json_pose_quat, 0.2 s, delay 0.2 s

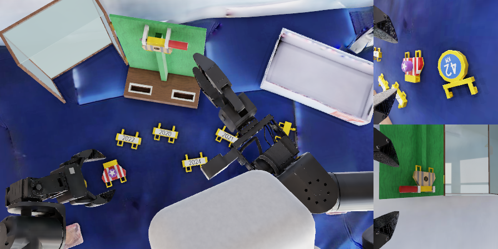R 431 -26 319, 87 49 0, 0 0 100, 79. L 257 219 45, 14 -57 -81, 98 17 5, 81. Camera 151 33 1132, 18 -3 -98, -15 -99 0
{"right": {"position": [0.431, -0.026, 0.319], "rotation": [0.356, 0.356, 0.612, 0.609], "gripper": 0.079}, "left": {"position": [0.257, 0.219, 0.045], "rotation": [0.249, 0.621, 0.722, -0.179], "gripper": 0.081}}

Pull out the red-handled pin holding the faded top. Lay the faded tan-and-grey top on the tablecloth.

{"right": {"position": [0.431, -0.026, 0.320], "rotation": [0.357, 0.356, 0.612, 0.610], "gripper": 0.080}, "left": {"position": [0.295, 0.195, 0.101], "rotation": [0.375, 0.717, 0.584, -0.056]}}
